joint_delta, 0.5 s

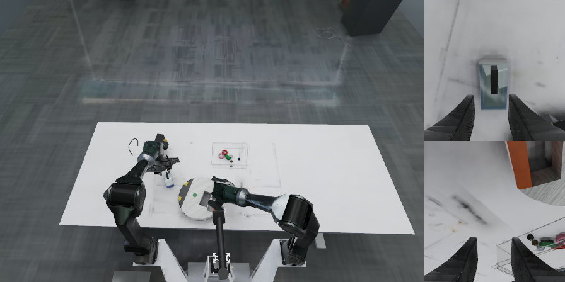R joints 64 102 -67 -31 63 -65, 237 -52 108, 39 -21 -90, 61 79 8, 30. L joints -6 102 -67 -3 58 -26, 326 257 96, 0 0 -100, 33 -94 0, 30. Camera -110 8 1059, 53 2 -85, 1 -100 -2

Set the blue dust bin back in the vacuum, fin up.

R372438536507458495501 L500500500500500500499
